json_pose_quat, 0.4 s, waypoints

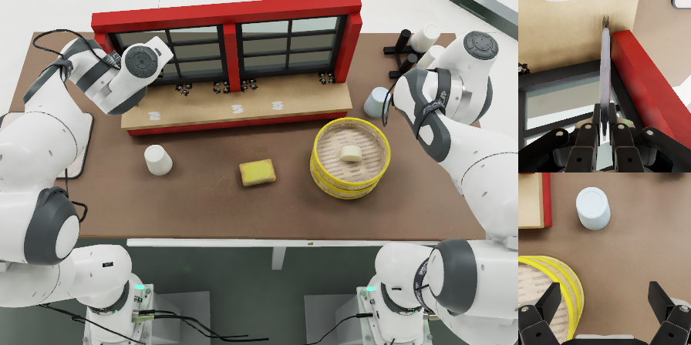R 462 -439 205, 27 2 -96, 7 -100 0, 88. L 581 340 200, 54 31 -78, -11 95 30, 11. Camera -175 -22 1135, 42 1 -91, 0 -100 -1
{"right": {"position": [0.462, -0.439, 0.205], "rotation": [0.006, -0.990, -0.035, -0.138], "gripper": 0.088}, "left": {"position": [0.581, 0.340, 0.200], "rotation": [0.288, -0.009, 0.944, 0.162], "gripper": 0.011}}

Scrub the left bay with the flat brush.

{"left": {"position": [0.589, 0.319, 0.190], "rotation": [0.271, -0.001, 0.949, 0.162], "gripper": 0.000}}
